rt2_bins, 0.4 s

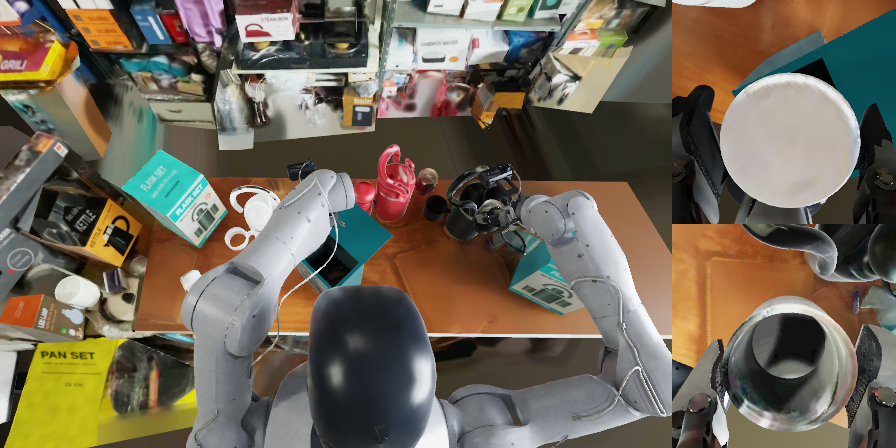R 488 -361 384, 44 20 -88, 40 -91 0, 72. L 496 104 361, 28 20 -94, 32 -94 -11, 76. Camera 54 25 1272, 41 2 -91, 1 -100 -1

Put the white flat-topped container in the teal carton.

0 128 128 128 128 128 128 189 106 122 117 126 101 130 181
